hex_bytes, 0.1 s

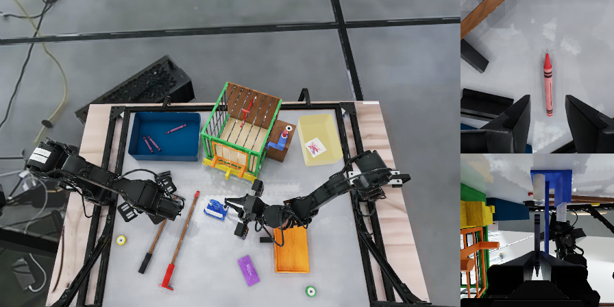R -17 913 228, -91 20 37, -38 0 -93, 6. L -293 974 260, -20 94 28, -82 0 -58, 27. Camera 1026, -1 92 40, 100 1 0

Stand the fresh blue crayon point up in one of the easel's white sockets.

8087FF81D7EB7EB802FFF800800800800800800A4A
